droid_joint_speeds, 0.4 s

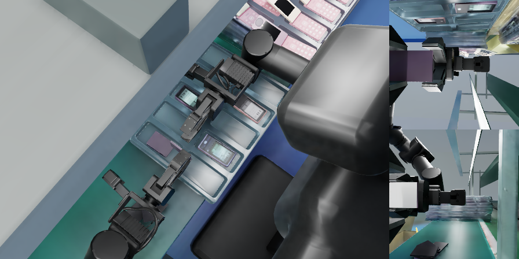R joints -2 -10 5 -90 -94 85 7, 303 33 170, 0 100 0, 0 0 -100, 59. L joints -43 65 -89 -102 119 33 -45, 269 87 170, 1 -100 3, 1 3 100, 41. Camera 146 206 944, 18 -24 -95, -80 -60 0

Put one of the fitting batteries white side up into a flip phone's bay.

[-0.01, -0.05, 0.30, -0.03, -0.13, -0.32, -0.10, 0.46, 0.00, 0.00, 0.00, 0.00, 0.00, 0.00, 0.00, 0.67]
